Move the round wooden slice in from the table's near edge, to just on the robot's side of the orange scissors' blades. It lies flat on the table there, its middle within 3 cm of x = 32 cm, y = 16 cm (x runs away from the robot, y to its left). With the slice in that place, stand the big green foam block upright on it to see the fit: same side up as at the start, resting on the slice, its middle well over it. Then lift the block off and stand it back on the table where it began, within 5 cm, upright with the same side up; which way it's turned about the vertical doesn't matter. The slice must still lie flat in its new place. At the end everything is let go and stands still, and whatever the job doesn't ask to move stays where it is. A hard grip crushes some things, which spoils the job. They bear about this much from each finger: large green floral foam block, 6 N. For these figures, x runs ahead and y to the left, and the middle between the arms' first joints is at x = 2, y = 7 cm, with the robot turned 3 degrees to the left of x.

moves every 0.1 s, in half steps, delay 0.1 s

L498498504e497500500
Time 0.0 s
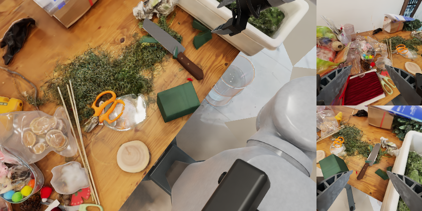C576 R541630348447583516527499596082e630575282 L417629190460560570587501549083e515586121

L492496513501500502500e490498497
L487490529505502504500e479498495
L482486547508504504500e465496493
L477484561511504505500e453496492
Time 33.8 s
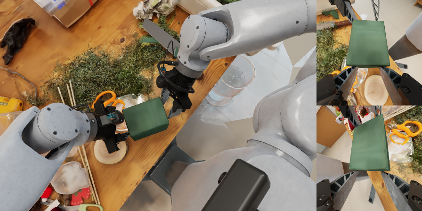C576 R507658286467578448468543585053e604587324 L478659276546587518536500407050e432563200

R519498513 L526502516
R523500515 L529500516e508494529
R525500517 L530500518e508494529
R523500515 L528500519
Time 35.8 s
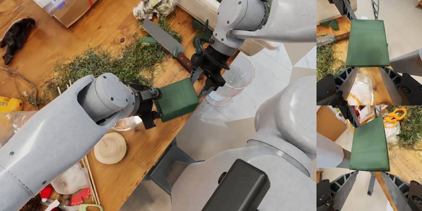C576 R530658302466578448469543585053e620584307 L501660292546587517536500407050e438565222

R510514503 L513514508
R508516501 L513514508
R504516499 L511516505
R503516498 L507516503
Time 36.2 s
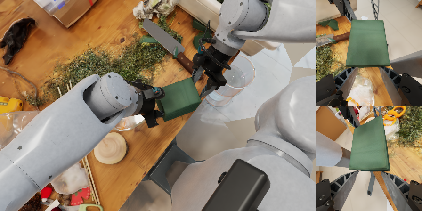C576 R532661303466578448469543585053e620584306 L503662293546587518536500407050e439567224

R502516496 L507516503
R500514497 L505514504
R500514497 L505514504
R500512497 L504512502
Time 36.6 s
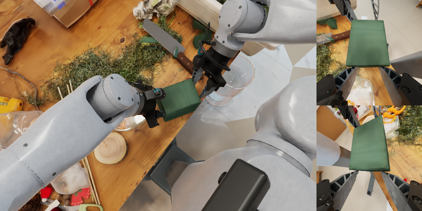C576 R532664303466578448469543585053e620584307 L504665293546587518536500407050e439569225

R500510497 L506512501
R500510497 L504510502
R500510497 L504510502
R500508497 L505508504
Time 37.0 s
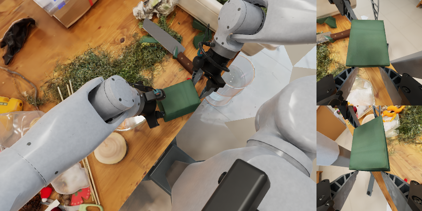C576 R532666303466578448469543585053e619584308 L504667293546587518536500407050e439570226

R500506497 L504506502
R499506496 L504506502
R499506496 L504506502
R500506497 L504508502
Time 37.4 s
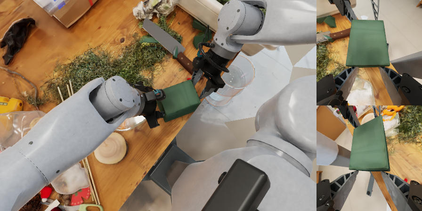C576 R533667303466578448469543585053e619584308 L504668293546587517536500407050e439570226

R500506497 L504508502
R499508496 L504508502e506498508
R499508496 L504506502e506496508
R499504496 L504504502
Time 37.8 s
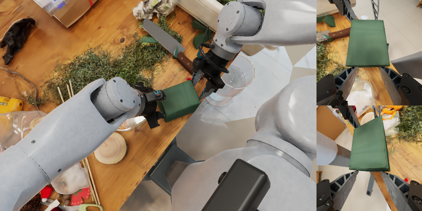C576 R533668303466578448469543585053e619584309 L504670293547587517536500407050e440571227

R498504497 L504504502
R498506497 L502504503
R499506496 L504506502
R499504496 L504506502
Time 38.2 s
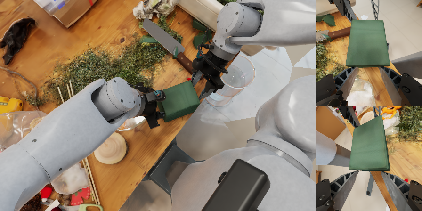C576 R533669303466578448469543585053e618584309 L504670293546587518536500407050e440571227

R499502496 L504504502
R499502496 L504502502
R499502496 L504502502
R499502496 L504502502
L504502502
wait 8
R504500499 L499500498
R508500501 L493500497
R518500504 L484500495
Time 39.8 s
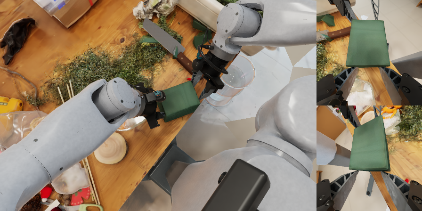C576 R533669303466578448469543585053e619584309 L504671293547587517535500406050e440571227

R523500508 L475500493
R523494511 L473494493500500503505
R521488509 L474488494500500503505
R516480508499500498522 L478480496501500502524
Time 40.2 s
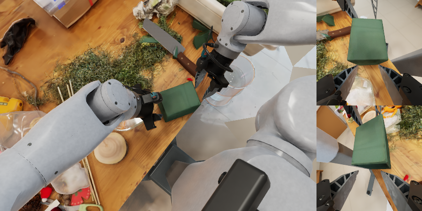C576 R536668304466578447468543584053e620584307 L502670292548586517534499406052e439570225

R511476505499500498522 L482474499501498502522
R509474506502502499513 L486472498501498502512
R510474503 L487470499
R508472504 L486470501
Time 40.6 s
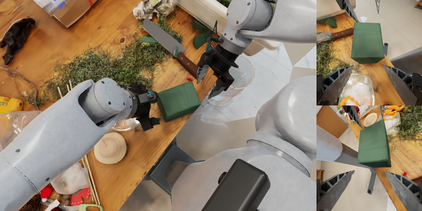C576 R538663305466577446468544584074e622583304 L500665291548586517535500406075e438567222

R505482504 L488480501
R506484505502500499508 L488482501500498503507
R508482504500500497508 L489480498500500503507
R505488504502502499505 L488484501
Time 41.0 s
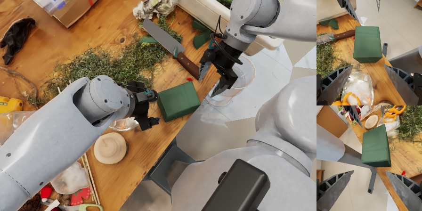C576 R539658305466578446468544584079e623582302 L499660291547586517535500406080e438564221

R504496502 L491494501
L493500500
L494500502
L494500502
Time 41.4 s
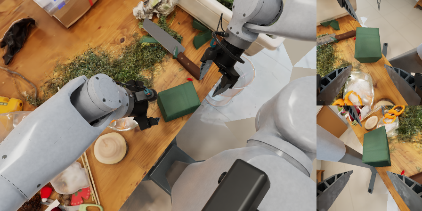C576 R539657305466578447468544584081e624582301 L498659291547586517534500406082e438563220

L494500502
L496500501
L496500501
hold
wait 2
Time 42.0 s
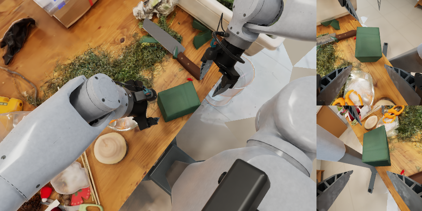C576 R540657305466578447469543584081e624582301 L498659291547587517535500406082e438563220

hold
hold
hold
hold
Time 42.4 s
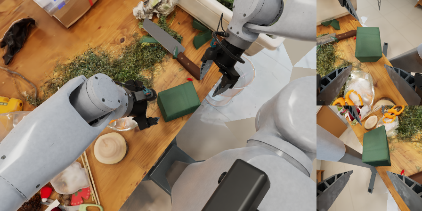C576 R540657305466578447469543584081e624582301 L498659291547587517535500406082e438563220

hold
hold
hold
hold
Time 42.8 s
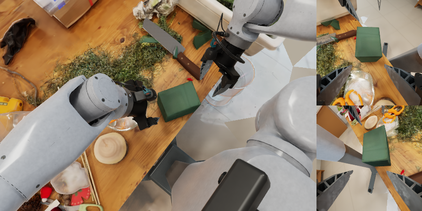C576 R540657305466578447469543584081e624582301 L498659291547587517535500406082e438563220

hold
hold
hold
hold
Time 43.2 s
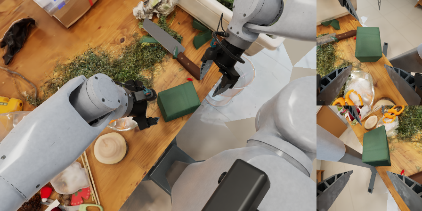C576 R540657305466578447469543584081e624582301 L498659291547587517535500406082e438563220

done
